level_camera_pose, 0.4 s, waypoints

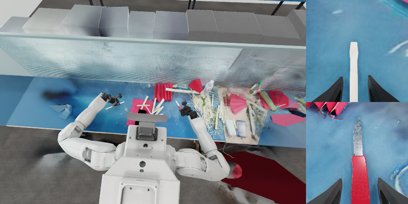R 288 1290 615, -29 71 65, 91 0 41, 48. L -356 1288 684, 41 89 20, 43 0 -90, 33. Camera 1314, 0 88 48, 100 0 0
R572822404471571565591500541048 L411822421541589520543500410033

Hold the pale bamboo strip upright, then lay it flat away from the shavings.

R576805397470564571592500540069 L408805419549584524543501410056
